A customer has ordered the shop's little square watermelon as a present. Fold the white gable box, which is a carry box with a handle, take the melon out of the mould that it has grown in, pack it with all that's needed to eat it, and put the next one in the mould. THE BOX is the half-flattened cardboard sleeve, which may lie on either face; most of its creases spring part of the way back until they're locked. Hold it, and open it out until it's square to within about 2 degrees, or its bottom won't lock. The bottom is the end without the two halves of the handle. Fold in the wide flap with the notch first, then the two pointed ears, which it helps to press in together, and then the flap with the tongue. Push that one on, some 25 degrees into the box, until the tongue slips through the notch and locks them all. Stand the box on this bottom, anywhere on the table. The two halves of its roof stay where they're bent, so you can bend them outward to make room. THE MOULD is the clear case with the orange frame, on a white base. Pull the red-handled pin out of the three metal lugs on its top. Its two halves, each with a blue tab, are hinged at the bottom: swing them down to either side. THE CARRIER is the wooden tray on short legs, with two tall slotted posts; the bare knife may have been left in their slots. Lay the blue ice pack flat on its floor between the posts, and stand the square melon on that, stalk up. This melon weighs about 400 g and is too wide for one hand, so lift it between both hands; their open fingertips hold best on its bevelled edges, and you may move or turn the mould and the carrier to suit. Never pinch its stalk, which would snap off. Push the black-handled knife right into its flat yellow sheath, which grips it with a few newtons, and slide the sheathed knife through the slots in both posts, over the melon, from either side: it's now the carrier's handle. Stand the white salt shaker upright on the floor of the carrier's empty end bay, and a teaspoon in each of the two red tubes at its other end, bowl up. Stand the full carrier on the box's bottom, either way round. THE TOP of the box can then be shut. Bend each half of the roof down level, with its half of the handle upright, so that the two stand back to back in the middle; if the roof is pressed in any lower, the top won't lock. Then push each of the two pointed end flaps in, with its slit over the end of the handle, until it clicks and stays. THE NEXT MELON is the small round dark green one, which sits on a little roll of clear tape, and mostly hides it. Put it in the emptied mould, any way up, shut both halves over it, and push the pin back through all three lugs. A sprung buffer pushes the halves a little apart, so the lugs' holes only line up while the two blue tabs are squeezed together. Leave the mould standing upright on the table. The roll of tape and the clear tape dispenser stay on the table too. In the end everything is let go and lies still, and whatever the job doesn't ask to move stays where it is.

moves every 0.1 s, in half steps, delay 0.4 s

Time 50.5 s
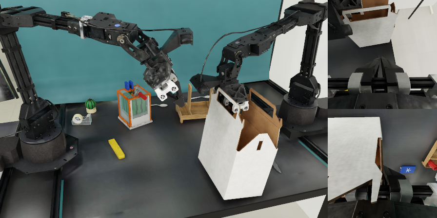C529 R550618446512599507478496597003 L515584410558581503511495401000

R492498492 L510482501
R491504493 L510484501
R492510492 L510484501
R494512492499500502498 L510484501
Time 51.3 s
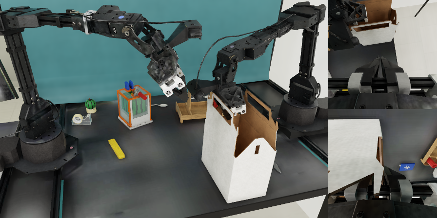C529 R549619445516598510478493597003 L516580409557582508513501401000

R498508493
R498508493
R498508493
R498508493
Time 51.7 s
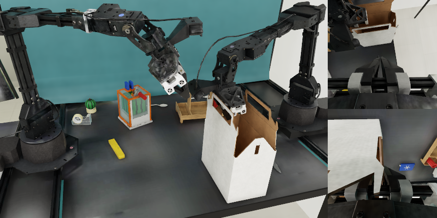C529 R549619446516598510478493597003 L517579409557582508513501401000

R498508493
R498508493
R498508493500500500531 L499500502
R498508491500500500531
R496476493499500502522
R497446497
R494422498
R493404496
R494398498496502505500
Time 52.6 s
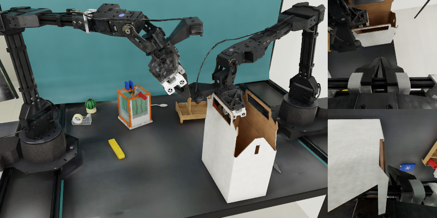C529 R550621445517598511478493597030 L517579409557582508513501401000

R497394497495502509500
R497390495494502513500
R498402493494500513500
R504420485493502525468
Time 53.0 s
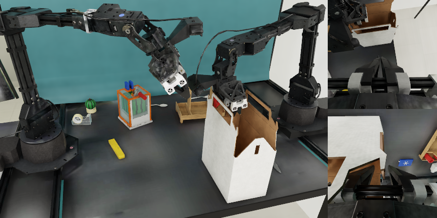C529 R550612445519597513478492597032 L517579409557582508513501401000

R507434475490506537468
R511444470487504546482
R513454470485504546500
R513458470484504543500 L523500506504504501500
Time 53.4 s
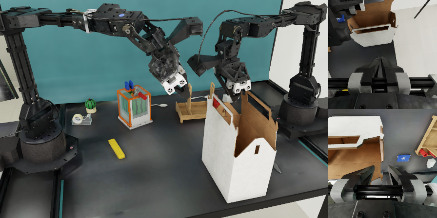C529 R549598443514598511479492598018 L517579409557582508513500401000

R511460470482504543500 L548500514508508502500
R510462474481502538500 L571498522510510501500
R509464476481500532500 L581498529510512501500
R506466479481500530500 L586498528510512501500
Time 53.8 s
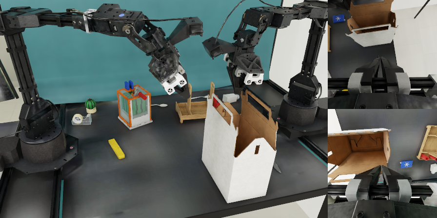C529 R551592438492600505484494598000 L517579409557582508513501401000

R506466479482502528500 L586498528510512501500
R506468479482500528500 L584494528509512498500
R506466477480498528500 L582492527509512498500
R506468477478500525500 L573492527509510498500
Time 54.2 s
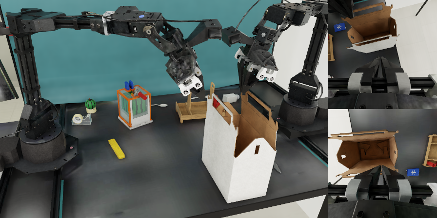C529 R554588432471595494486502599000 L531580412556582508503508400000

R506466477478498525500 L564492522506508500500
R502500486484498518500 L540518513502506499500
R499534496491500510500 L519542507
R507552504496500505500 L498556501
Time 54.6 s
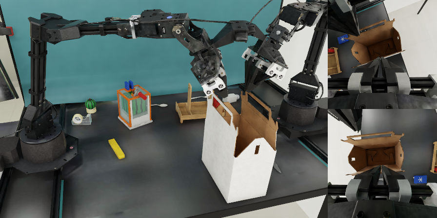C529 R556584427458589484485511598000 L545581416557582509495514401000

R519552507 L480562497
R537534510 L460540493
R548522514 L446518487
R550522514 L443520480
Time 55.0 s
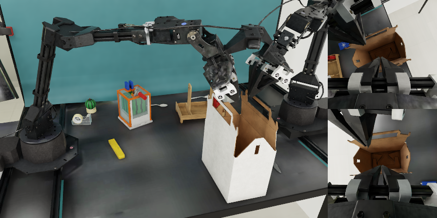C529 R557590426453585479484516598000 L550589417556582508492515402000

R544530512 L448524479
R537534510 L457532484
R530534511 L463534485
R515518506 L476516491
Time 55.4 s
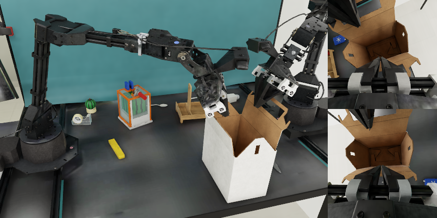C529 R565598428452585478484516597000 L542597416556582509493515401000

R504504501 L487502494
R494474500 L497472497
R490452499 L501450498
R485418496 L504416499
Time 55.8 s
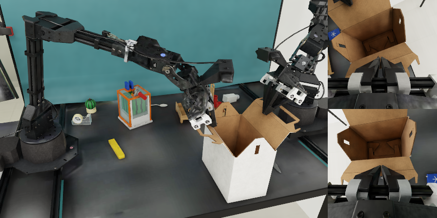C529 R572605430452585478484516597000 L536604414556582509492516402000

R481396495 L510390501
R480402497 L510398501
R482420499 L506414502
R487448501 L503444503
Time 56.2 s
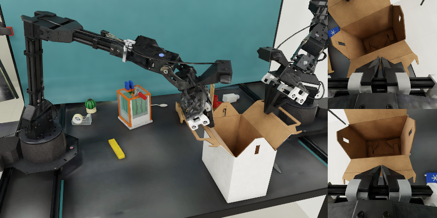C529 R572600430452585479483515597000 L536600414555583509492516402000

R489468501 L503464503
R489480503 L501476502
R487480501 L503480503
R489480501 L503480503
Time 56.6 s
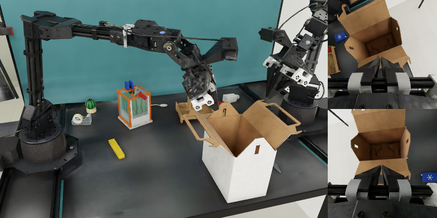C529 R570589429452585478483516597000 L537588413556583508492516402000

R489480501 L501478502
R491484502 L501486504
R494490500 L501486504
R498496499 L501492504
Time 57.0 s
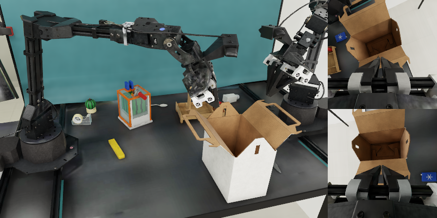C529 R570588429452585478483516597000 L537587413556582508492515402000

hold
hold
hold
hold
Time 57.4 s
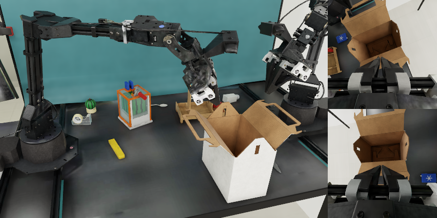C529 R569586429451584477483516597000 L538585414557582508492515401000

R504500516494512498540 L477504514499498502500
R506500531486522498540 L456508529497496503500
R508504540484528498540 L439514541497494503500
R508510540487526496528 L433524548498492506500
R508510538487524496515 L429526546498494506500
R507512527492516498506 L450524530498496506500
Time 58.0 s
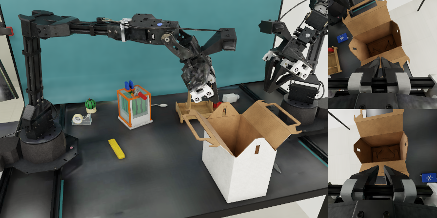C529 R570585431450583477489521597031 L534584416557582508493514401000

R505512526492516498500 L452524530497494503500
R506514529490520497500 L444530536497492503500
R507512533487524496500 L432530543497492503500
R504512524490516497500 L452528532499494504500
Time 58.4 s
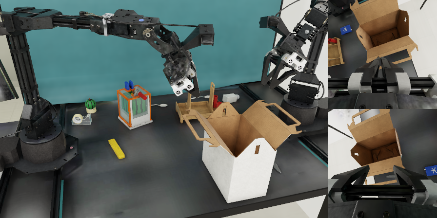C529 R571584437447582477502529596058 L525584423557582509497513401000

R504512524490516497500 L452530532497492503500
R506514529488520497500 L443534534497490503500
R507516533488524497500 L434534544496488501500
R504514522492516498500 L453532533497492503500
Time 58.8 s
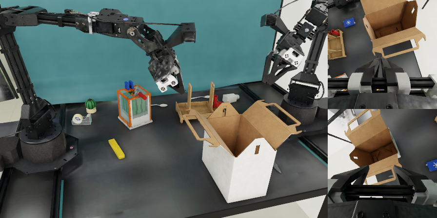C529 R572584442445580476515537592059 L514585431557582510501511401000

R504514524492514498500 L452532532497490503500
R505516528490518497500 L444536536498488501500
R505514533487522496500 L434536542496486499500
R504516522493516496500 L453532533496490501500
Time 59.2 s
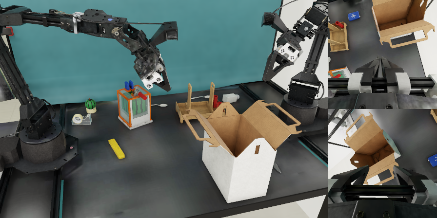C529 R573584447442578476525545586059 L504586437558580512507509401000

R504518522492516498500 L453534533496488501500
R506518524490518497500 L446538537496486501500
R506516531488522497500 L436538544497482497500
R502516521492514498500 L454536531498486501500
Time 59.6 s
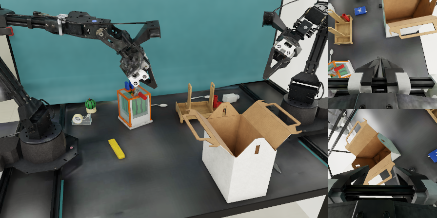C529 R574584452440576476535552578059 L494587444561578514514507401000

R504520522492516498500 L454538531498486499500
R503522526488520497500 L446538537497482497500
R504522530488522497500 L437538547495476495500
R502520521493514496500 L458536532496484499500
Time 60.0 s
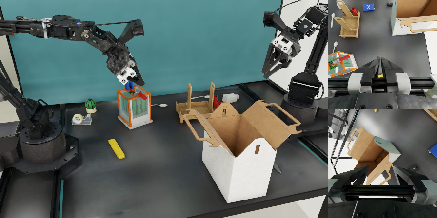C529 R576584455437574476542558570059 L485588450563575518522505403000

R505534526491520493500 L463536527496484501500
R508550540488530490500 L460536524496484499500
R509572542493532488500 L472534519498488501500
R508586540500528484500 L489532509496494505500
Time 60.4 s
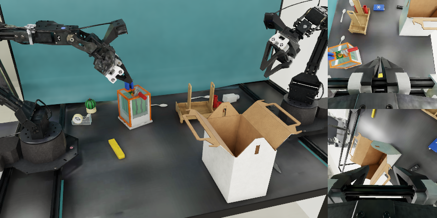C529 R577585460434572477550564558059 L474589458566570525534502406000

R507584533505524483500 L502532501496498507500
R506588531512520480500 L502530499495500509500
R505594526517518478500 L502530501497500510500
R506600524519518476500 L502530501497500510500
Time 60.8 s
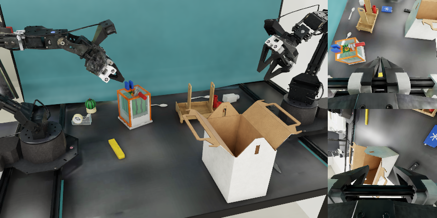C529 R579593467434573483562566542059 L469590461567568530540500408000

R508600525522518475500 L502526501498500508500
R509600527525518472500 L502516501
R508584525522514475500 L502508501
R509584526524514475500
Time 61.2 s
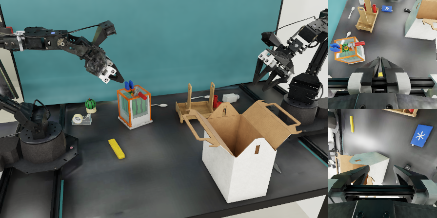C529 R580606472441580495574557537059 L469592461566569529540500408000

R511588526527516472500
R511570522523512477500
R511572526525514476500
R513578527527516472500
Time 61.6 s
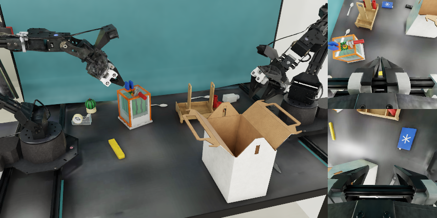C529 R581618475452587509583543535059 L469594461565570529540500408000

R513564527523514477500
R514556523521512479500
R512552522520512481500
R512550522520510481500
